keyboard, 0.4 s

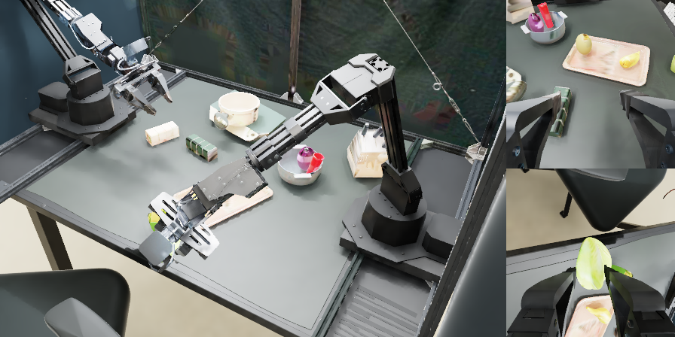R -170 722 659, -43 86 26, -74 -50 44, 31. L -239 629 1061, 70 53 -48, -58 3 -82, 55. Camera 803, 0 62 78, 100 0 0

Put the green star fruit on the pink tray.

R> d1 r5 w3 e1 x31
